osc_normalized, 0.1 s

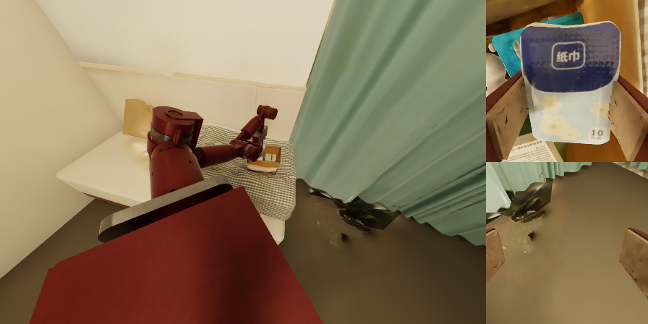R 603 -392 155, 80 3 -60, 3 -100 0, 74. L 498 672 149, 9 -3 -100, 83 55 6, 44. Base. Head 63 45. Camera 39 67 794, 32 60 -73, 89 -45 2

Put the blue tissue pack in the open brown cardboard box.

[0.000, 0.000, 0.000, 0.000, 0.000, 0.000, -1.00, -0.001, 0.001, -0.030, 0.000, 0.000, 0.000, 1.00, 0.000, 0.000, 0.000, 0.000, 0.000]
